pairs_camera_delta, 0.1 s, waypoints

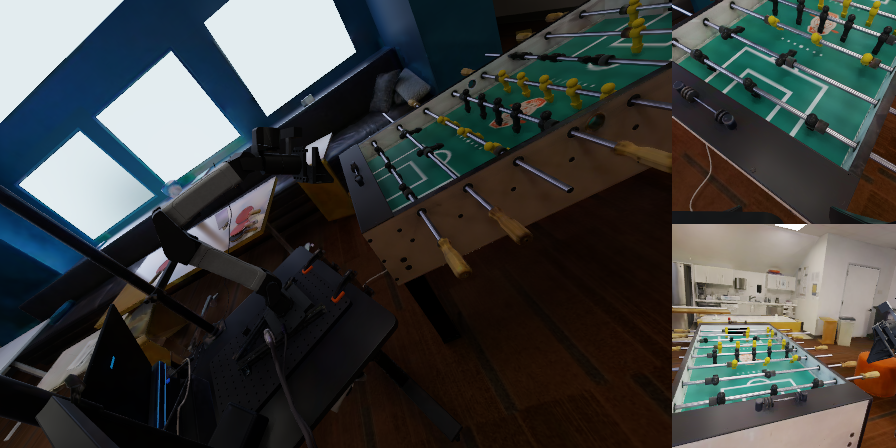R -39 -138 834, 83 -10 54, 55 20 -81, 74. Camera 613, -52 -69 -51

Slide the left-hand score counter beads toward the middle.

position x=+40 y=-51 z=+111 rotation rx=-8.1 ry=-12.9 rz=-11.2
